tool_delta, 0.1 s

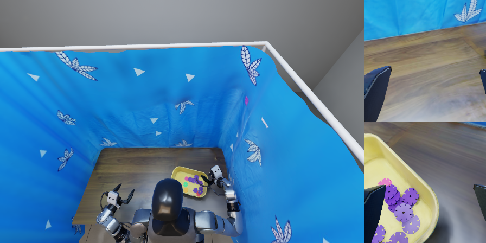R 143 965 362, -57 50 65, 81 19 56, 82. L -334 897 252, 36 24 90, 93 -1 -37, 82. Camera 1075, -1 77 64, 100 2 0

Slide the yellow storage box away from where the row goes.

R500502500499498500484 L499504503496498501500
